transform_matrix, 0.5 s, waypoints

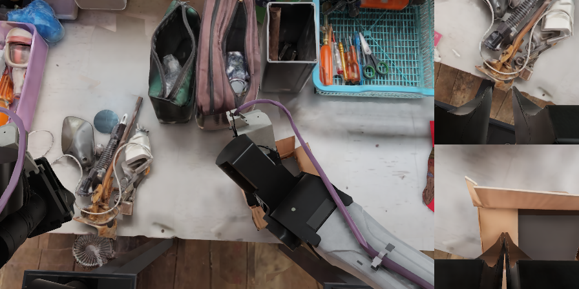R 240 -43 99, 40 15 -91, 36 -93 0, 0. L 188 294 190, 44 18 -88, 37 -93 0, 23. Camera 190 20 692, 19 3 -98, 4 -100 -2
right matrix: 0.845 0.358 0.397 0.240 0.325 -0.934 0.152 -0.043 0.425 0.001 -0.905 0.099; gripper: 0.000
left matrix: 0.820 0.365 0.441 0.188 0.320 -0.931 0.177 0.294 0.475 -0.004 -0.880 0.190; gripper: 0.023

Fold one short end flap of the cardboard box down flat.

right matrix: 0.854 0.365 0.370 0.238 0.340 -0.931 0.134 -0.072 0.393 0.012 -0.919 0.159
left matrix: 0.820 0.365 0.440 0.187 0.320 -0.931 0.176 0.294 0.474 -0.003 -0.881 0.190
